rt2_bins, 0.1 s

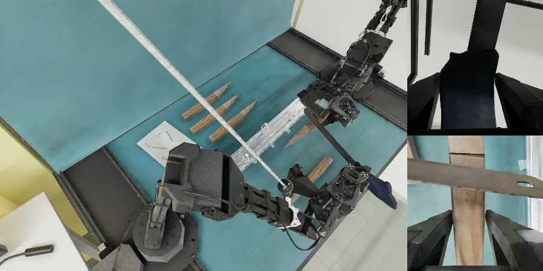R -77 -94 156, 0 2 -100, 99 -13 0, 27. L -254 16 199, -2 -100 -8, 19 -8 98, 45. Camera -211 496 792, 42 -37 -83, -66 -75 0

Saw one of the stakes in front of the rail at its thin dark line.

0 128 128 128 128 128 128 255 127 127 125 128 128 128 254
